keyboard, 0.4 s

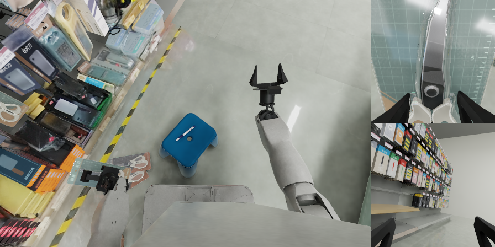R 338 630 474, -7 -54 84, 99 -15 -1, 89. L -380 879 63, -60 77 24, 23 -12 97, 52. Base. Camera 1156, 0 94 34, 100 0 0

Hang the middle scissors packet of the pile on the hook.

L> a35 r76 w24 e5 j12 x16
